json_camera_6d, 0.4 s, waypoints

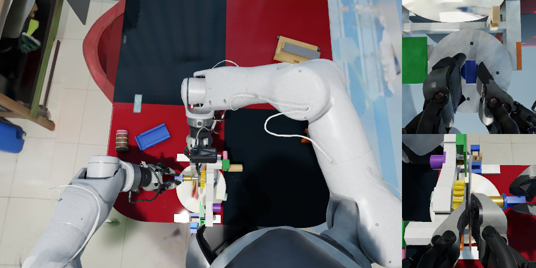R -8 113 798, -3 96 29, -100 -2 -1, 2. L -83 144 839, 71 15 69, 0 -98 21, 11. Camera 994, 0 -22 -97
{"right": {"position": [-0.008, 0.113, 0.798], "rotation": [0.002, 0.295, -0.955, -1.000, -0.025, -0.010], "gripper": 0.002}, "left": {"position": [-0.083, 0.144, 0.839], "rotation": [-0.701, 0.149, 0.697, 0.002, -0.978, 0.211], "gripper": 0.011}}

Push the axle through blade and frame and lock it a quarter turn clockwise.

{"right": {"position": [-0.008, 0.113, 0.798], "rotation": [0.003, 0.295, -0.956, -1.000, -0.025, -0.011], "gripper": 0.000}, "left": {"position": [-0.073, 0.144, 0.840], "rotation": [-0.703, 0.145, 0.696, 0.004, -0.978, 0.208], "gripper": 0.000}}
